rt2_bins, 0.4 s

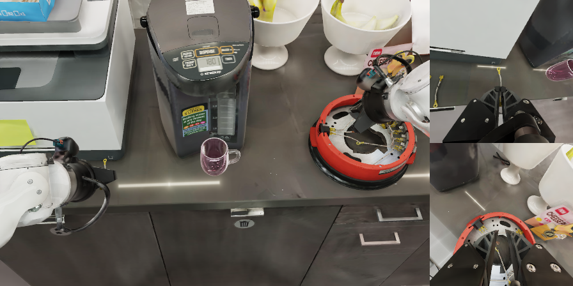R 606 -327 127, 56 18 -81, 63 -73 28, 11. L 483 225 85, 54 -25 -81, -5 -96 26, 2. Camera 17 12 869, 57 -3 -82, -6 -100 0

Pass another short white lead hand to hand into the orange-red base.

0 115 148 135 150 142 115 207 128 93 141 106 129 133 255
